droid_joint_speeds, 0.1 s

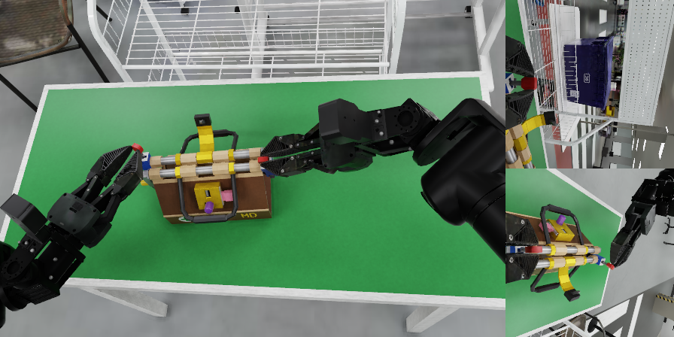R joints -56 -55 71 -90 -39 -5 55, 478 -79 226, 2 87 -49, 97 11 23, 8. L joints -77 67 -134 -120 60 -40 40, 484 159 226, 91 -40 -13, -39 -92 9, 18. Camera 157 -198 915, 40 19 -90, 10 -98 -16

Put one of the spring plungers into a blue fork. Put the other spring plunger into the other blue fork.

[0.00, -0.01, 0.00, -0.01, 0.00, 0.01, 0.00, 1.00, 0.00, 0.00, 0.00, 0.00, 0.00, 0.00, 0.00, 1.00]
